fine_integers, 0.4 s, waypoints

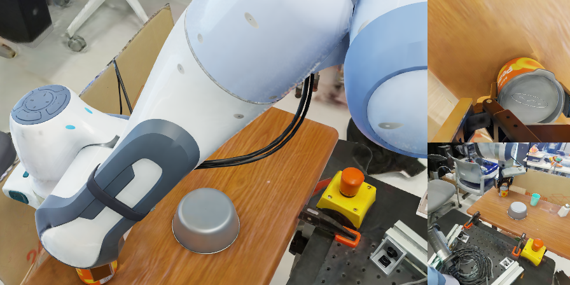R 616 142 33, -2 0 -100, -85 53 1, 66. Camera 232 411 798, 34 -57 -75, -86 -51 0
61577,14205,3281,15099,-27384,-106,6602

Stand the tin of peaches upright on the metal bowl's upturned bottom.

61798,14275,3132,15161,-27490,36,2529
